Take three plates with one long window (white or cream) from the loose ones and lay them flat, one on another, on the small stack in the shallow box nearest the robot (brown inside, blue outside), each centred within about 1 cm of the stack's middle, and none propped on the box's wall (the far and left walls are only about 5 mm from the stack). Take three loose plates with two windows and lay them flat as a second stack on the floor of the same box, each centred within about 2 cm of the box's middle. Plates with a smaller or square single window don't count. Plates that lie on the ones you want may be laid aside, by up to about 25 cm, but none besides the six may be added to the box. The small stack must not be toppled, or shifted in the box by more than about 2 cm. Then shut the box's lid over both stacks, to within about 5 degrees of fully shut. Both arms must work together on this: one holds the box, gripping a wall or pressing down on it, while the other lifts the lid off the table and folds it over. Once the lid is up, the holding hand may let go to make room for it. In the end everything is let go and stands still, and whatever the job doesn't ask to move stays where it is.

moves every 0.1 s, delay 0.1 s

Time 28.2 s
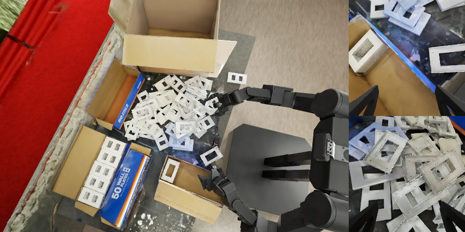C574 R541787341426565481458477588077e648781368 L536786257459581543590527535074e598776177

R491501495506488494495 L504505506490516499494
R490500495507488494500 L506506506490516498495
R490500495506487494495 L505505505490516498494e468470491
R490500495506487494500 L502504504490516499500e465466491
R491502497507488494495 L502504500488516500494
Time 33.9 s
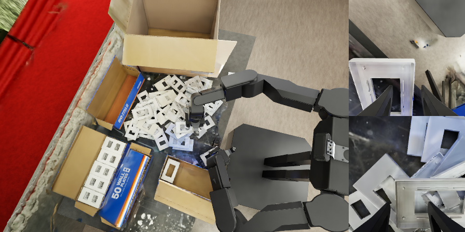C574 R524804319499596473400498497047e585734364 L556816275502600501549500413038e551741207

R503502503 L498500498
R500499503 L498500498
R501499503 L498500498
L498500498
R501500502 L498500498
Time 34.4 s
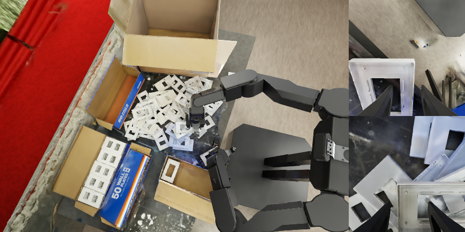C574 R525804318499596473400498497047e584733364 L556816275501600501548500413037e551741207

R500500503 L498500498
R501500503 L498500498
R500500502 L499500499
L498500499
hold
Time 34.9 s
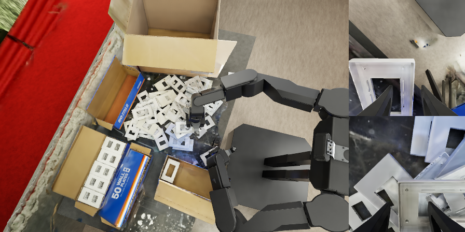C574 R525804319499596473400499497047e584733364 L556816275501600501548500412037e551741207

hold
R500501499
R500502499
R500502499
R500502500
R500502500500500500467 L499500499500500500470
R500502500500500500467 L499500499500500500470
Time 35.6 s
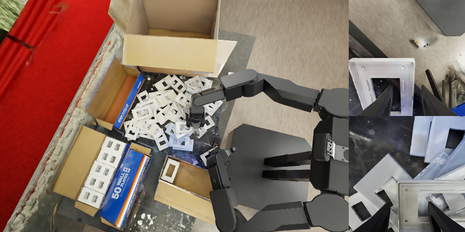C574 R525804319499596473400498497034e584733364 L556816275500600501548501413025e551741207

R500502500500500500480 L501500500500500499483
R501502499500500500491 L502500501500500499493
R501501499500500500491 L502500500500500499493
R501500499499500500491 L501501500500500499493
L502492502
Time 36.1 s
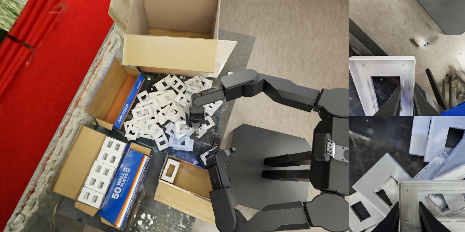C574 R525805319499596473400498497023e584733364 L556816275501600501548500412015e550740207

L503483504
Re498493500 L501470505
Re497492500 L500460506502502501490
R502501503 L500466505503503502490
R500501502 L498468498502502502490
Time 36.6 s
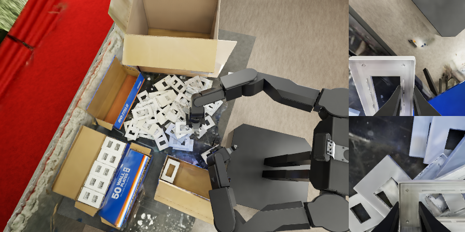C574 R525805319499596472400498497023e584732364 L556804277501600500549500413015e548733207

L499465493
L494464494
R500490501 L485468490501497502490
R500480501 L482476482501491500490
R501479498e501485509 L474485474500489501490
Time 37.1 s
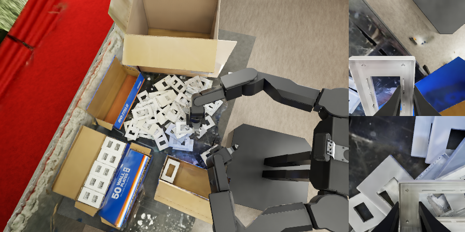C574 R525803319500596472400499498023e584731365 L553792274502600501552499415015e546723204

R504484494500500501490e502488509 L471491473500488501490
R510490493502500501490 L470495475501488501490
R507494493 L478495484501491501490
R509497492499504500490 L474494486501490502490e503491488
R509498491500509499490 L470494487501488501490
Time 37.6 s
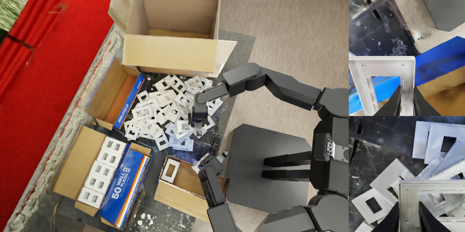C574 R527796318496596474400497504023e587728370 L541790263502600500567499426015e548718194

R513500491500508499490 L463495481500486502490
R517502488500510499490 L461497485500484501490
R519501485500512499490 L461497494501483501490
R519500484499508499490 L465495500501486501490
R519500482498508499490 L467494510501487501490
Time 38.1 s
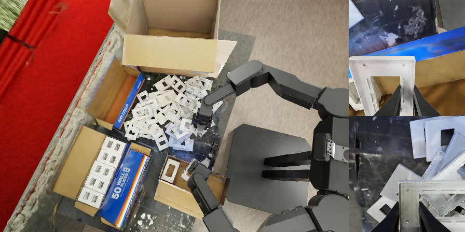C574 R532796315493597478403498524023e591731374 L526791256501600498582499443015e548716193

R518498482499512499490 L467494522502486501490
R518498483498509499490 L472495522502489501490
R519499480498510499490 L476495512501493501490
R517499480499515499490 L477496506501495500490
R519499473498515500490 L476495507501496501490
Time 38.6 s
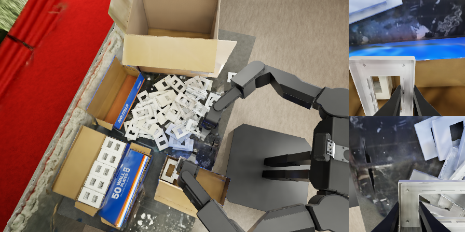C574 R540797309490598482413500550023e595738376 L512791260501600499592499461015e545715202

R517500470499515500490e498509492 L475494509501497501490
R512499463498515500490e489506484 L480497507
R508499457499513500490 L481499505e498505512
R503498453498513501490 L485500504e499505510
R504501455498514500490 L488504506503498500490
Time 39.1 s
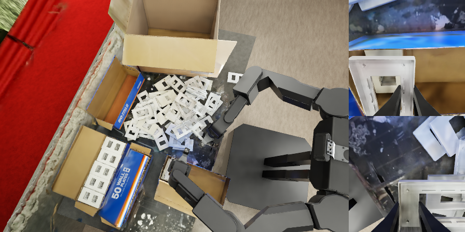C574 R542797298483598488435498576023e593743370 L501790260499600499593500463015e544715208

R510504456498508499490e481505469 L496514504
R512502454498502500490e479498470 L500518506
R510499467 L504515507
R507503473499498502490 L504515509
R508511477e491499484 L501516509
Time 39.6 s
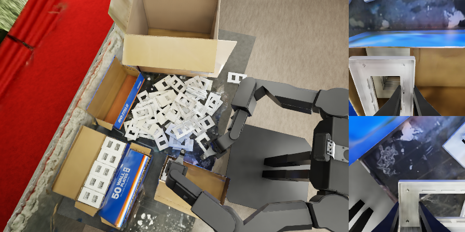C574 R546800284482598489444499583023e587746358 L499797259499600499593501464015e544718211

R509521480e492501485 L503515508
R507523486500497499490 L505512508
R499519494 L503508507
R500519496 L503506508
R502514494 L504505508
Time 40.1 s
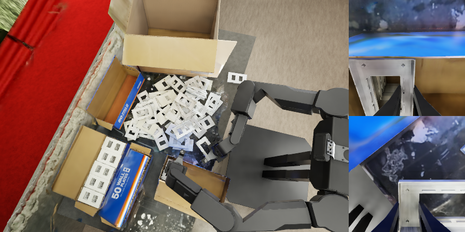C574 R548808280482598488443499582023e586747355 L499801259499600499593500464015e544720213

R501510493 L504505508
R500509492e495498493 L503506508e499499507
R501510492e495499492 L504506508e499499508
R501509494 L503505505
R498506494 L501501508
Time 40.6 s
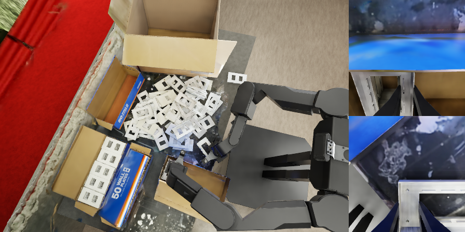C574 R550814280484598488443500582023e587749354 L500805259500600499593499464015e544721215

R498507493 L501501508
R498505493 L501501507
R500504492 L502501506
R501502492 L502501506
R501502492 L502500506
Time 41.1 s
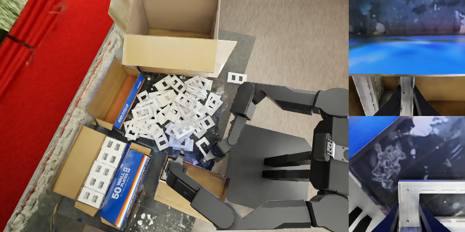C574 R548815281483598488443500582023e587749354 L499805259500600500594500465015e544721215

R501502492 L502500506
R501502492 L502500507
R502502494 L502500506
R502501497 L501500504
hold
R501501499
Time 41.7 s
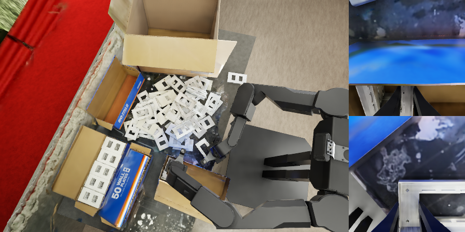C574 R548815279482598488443500582023e586750353 L500805261500600500593500464015e544721216

R501501499
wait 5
R501501500500499500519 L500500500500501500521
R501501500500499500519 L500500500500501500521
R500500500500500500514 L501499501501500499517
R497499503
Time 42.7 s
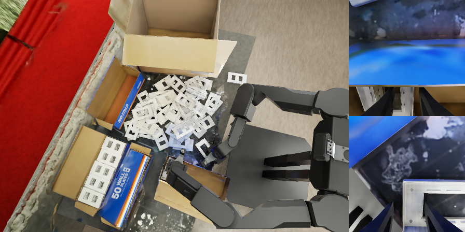C574 R549816278483598487441501581039e586750353 L500805261500600500593500463033e544721216

R497499503
R497499503
R497499503
R497485502 L500486499
R497472502 L500472499
R498454500 L498460501
R499440498 L499455500
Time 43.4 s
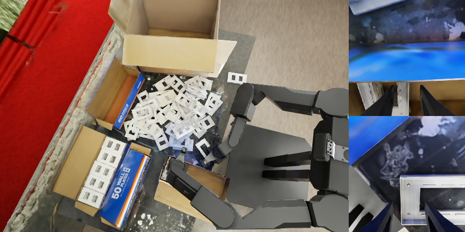C574 R550812279485598490443500582040e585748353 L502800262503600500593498463034e544719215

R501443503498498502500 L505468500501496503500
R504453508498498502500 L511482503501492502500
R505472509e495472513 L512493500500496500500
R507480517497494503500e504474526 L517498502501494500500
R510481528497489506500 L521499505501486500500
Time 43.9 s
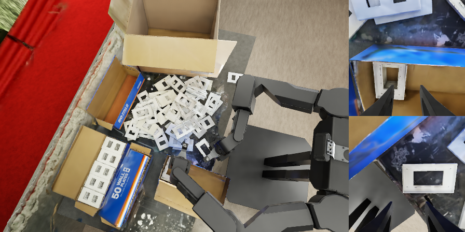C574 R550792281484598486442502581040e583736360 L504788266500600503597501474034e544714208

R511488527497494503500 L521501501501492499500
R513494527497495502500 L523504504501495499500
R515492522494490504500e523489534 L521502506502490500500
R519493534494491503500e532488543 L526501508503490499500
R516496543497493503500 L527503508502491499500e502501490
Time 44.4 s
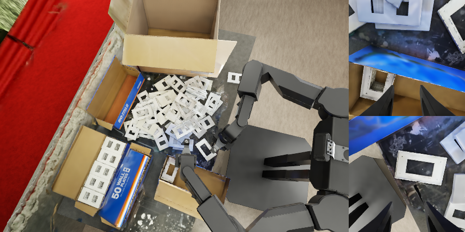C574 R555788293480595476430503571040e592730375 L511788271498600505600502496034e545716203

R516494536496492503500 L526502509503491499500e501498493
R519494533495491503500 L525501506501491500500
R517494536496492503500 L523498506501490500500
R516494538496493503500 L525500507502490499500
R515494536495492504500e542490527 L528503509503490499500
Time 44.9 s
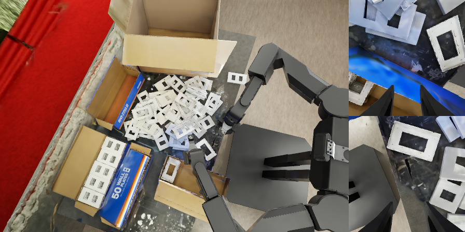C574 R563788313480591465418504558040e612724394 L522788278496600508598502520034e546718201

R514493537496493504500e542490524 L527502509502490499500e500500499
R512496538496494504500 L526501510502491499500e499497503
R513498539497493504500 L524500509501492500500
R511498541497494504500 L524499512503491500500
R511497541497495503500 L527501515503491499500
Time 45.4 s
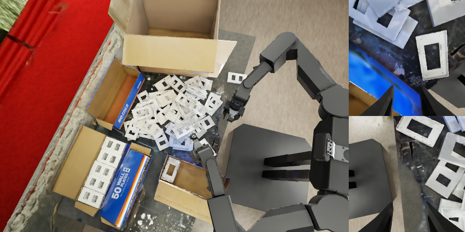C574 R570786327480586454410503544040e628718403 L529789280494599509591501542034e546720202

R509497540497495503500 L529505515503492499500e499506511
R508497537498495504496 L529507516503492499500e499507514
R507497536498496504500 L530509514501493500500
R504496523 L527515515501497500500
R499497512 L527523512
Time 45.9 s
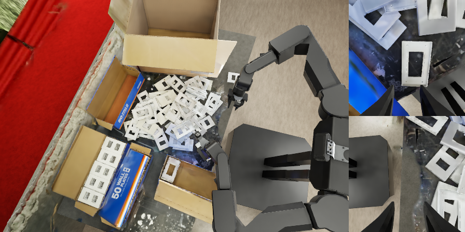C574 R576786343482582445406501533036e639713408 L538792287492599512581500559034e546724207

R499497501 L520523506
R499497499 L512515503
R499496499 L508513502
R500497499 L507513502
R501498499 L507514500
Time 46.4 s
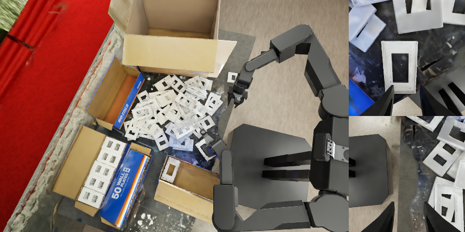C574 R575785345481582446406501534036e641713408 L545799291493599513582498558034e546730212

L505513499
L503511500
L503511500
L504511500
L504510499
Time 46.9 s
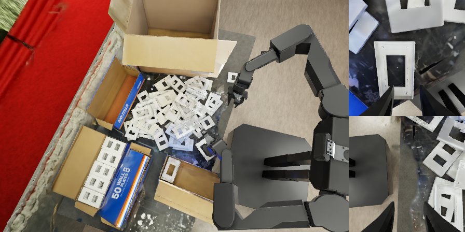C574 R575785344481582446406501534036e641713408 L546803291493599513582498558034e547732213

L503507499
L502505499
L501504499
L502504499
L502503499
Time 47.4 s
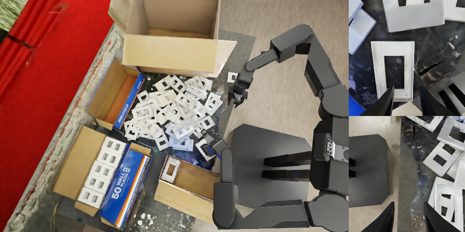C574 R575785344481582446406501534036e641713408 L547804291493599512582499558034e547733213

hold
hold
hold
L501508500
L501515501501501500500
L502518500
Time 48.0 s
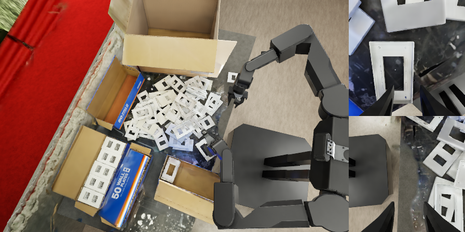C574 R576785344481582446406501534036e641713408 L547806292493599513582499557034e548734214

L500513499500499500500
L499509500
L499508500
L500508499
L499508499
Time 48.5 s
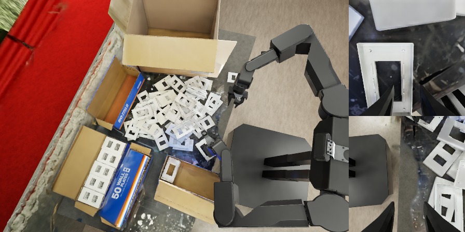C574 R576785344481582446406501534036e641713408 L548813292493599513582498557034e549738214

L499508500
L499508500
L500505499
L500502499
hold
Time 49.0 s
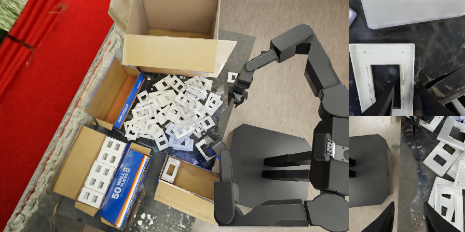C574 R576785344481582446406501534036e641713408 L548815292493599513582498557034e550740215

hold
hold
L499500500500500501474
L499500500500500501474
L501500500500500500485
L500500500500500500493
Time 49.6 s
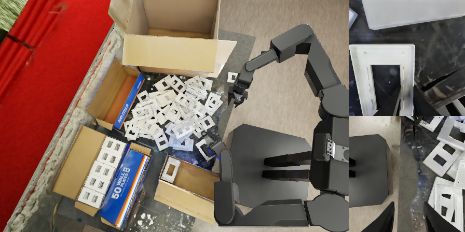C574 R576785345481582446406501534036e641713408 L547815292492599513582499557015e549739215

L500500500500500500493
L500500500500500500493
L500486500
L500473500
L499452502
L496438503
L488440498503501502490
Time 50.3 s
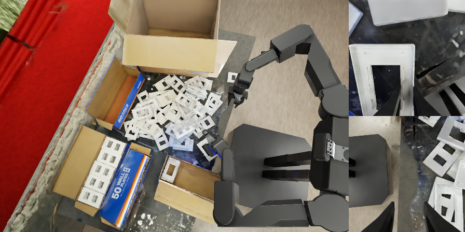C574 R576785344481582446406501534036e641713408 L549806292493599511582499557015e548735214

L483451491503501501490
L480469485501507501490
L478478485501513502490
L472485481500515501490
L465490476500514501490
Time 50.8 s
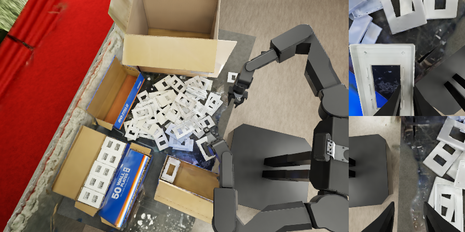C574 R576785344481582446406501534036e641713408 L545790289497599515593497536015e545722207

L457494471499512502490
L457496470499512502490
L458497472499512502490
L458497471499512503490
L457496471499512503490
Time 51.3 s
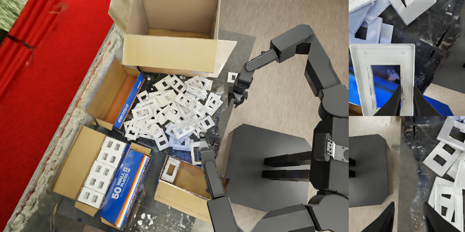C574 R576785344481582446406501534036e641713408 L533789281502599516600497508015e546715201

L456496469499512503490
L455495470499512503490
L456495470498512502490
L457495472499512503490
L459495476499513503490
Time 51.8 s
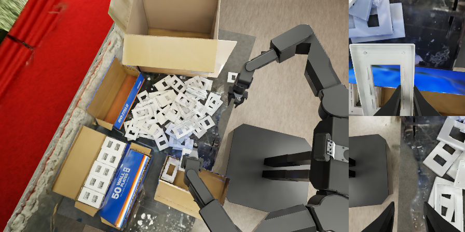C574 R576785344481582446406501534036e641713408 L516790267506599514596498473015e545711201

L463494481500509502490
L460493482500504502490
L468491485
L470493489501496502490
L473498490502499502490
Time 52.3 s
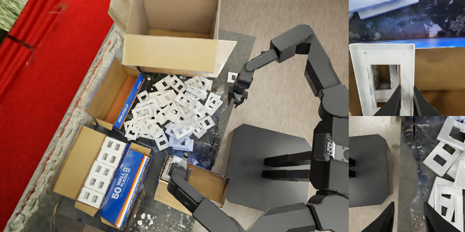C574 R576785344481582446406501534036e641713408 L504791258507599511592498461015e544710206

L479507494502498502490
L489512498502497501490
L498517500
L500514501
L498509502
